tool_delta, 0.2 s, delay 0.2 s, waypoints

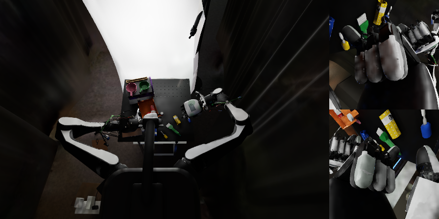R 155 1084 518, -3 93 -37, 98 11 19, 33, tips 36 100 70, 38 42 76, 23 74 6, 39 72 -7, 54 70 -19. L -85 1113 463, 20 96 -22, 96 -14 25, 30, tips 34 -102 75, 36 -46 77, 19 -74 13, 34 -73 -1, 48 -73 -14. Camera 1163, -1 89 46, 100 1 0

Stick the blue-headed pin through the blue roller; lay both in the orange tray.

R516518529479507492499t500499500i500501500 L498502500499498501506t500501500i500500500
